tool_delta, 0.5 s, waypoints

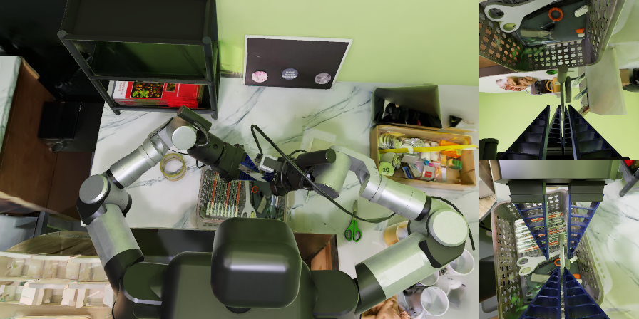R 93 1006 296, -58 79 19, 30 0 95, 5. L 65 1010 302, 75 61 -26, 32 1 95, 27. Camera 1186, 2 94 33, 100 -2 0

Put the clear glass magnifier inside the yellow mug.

R498499471500500500495 L504502473499502500501
